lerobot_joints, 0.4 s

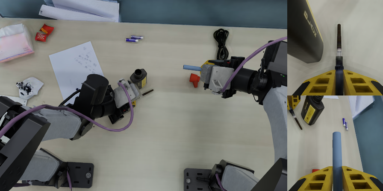R joints -14 77 45 -35 -54 -104, 290 -167 153, 42 73 -54, 83 -7 56, 10. L joints -27 90 15 30 24 22, 235 37 12, 39 -65 -65, -86 -52 0, 8. Camera 14 -15 796, 29 2 -96, 5 -100 0
{"right_j1.pos": -14.4, "right_j2.pos": 76.6, "right_j3.pos": 44.6, "right_j4.pos": -34.9, "right_j5.pos": -54.2, "right_j6.pos": -103.6, "right_grip.pos": 11, "left_j1.pos": -26.8, "left_j2.pos": 90.1, "left_j3.pos": 14.6, "left_j4.pos": 29.9, "left_j5.pos": 23.6, "left_j6.pos": 22.3, "left_grip.pos": 9}

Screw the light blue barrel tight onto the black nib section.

{"right_j1.pos": -12.4, "right_j2.pos": 82.5, "right_j3.pos": 53.4, "right_j4.pos": -33.7, "right_j5.pos": -55.9, "right_j6.pos": -107.8, "right_grip.pos": 0, "left_j1.pos": -26.5, "left_j2.pos": 82.7, "left_j3.pos": 16.7, "left_j4.pos": 19.5, "left_j5.pos": 24.3, "left_j6.pos": 22.7, "left_grip.pos": 0}
